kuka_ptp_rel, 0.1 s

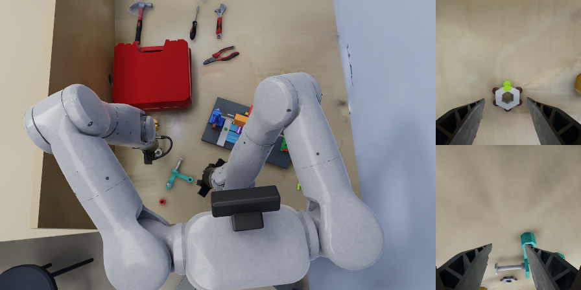R joints 15 -103 -58 -121 -43 24 31, 224 86 46, 26 42 -87, -81 59 4, 35. L joints -27 -69 86 -105 114 -8 15, 340 251 38, 1 0 -100, 100 -7 1, 45. Camera 22 50 1057, 30 -3 -95, -10 -99 0

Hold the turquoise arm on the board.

R: PTP_REL {A1 -0.42, A2 -0.91, A3 0.10, A4 0.81, A5 -0.48, A6 -0.28, A7 -0.09}
R: GRIP(35.7)
L: GRIP(46.5)
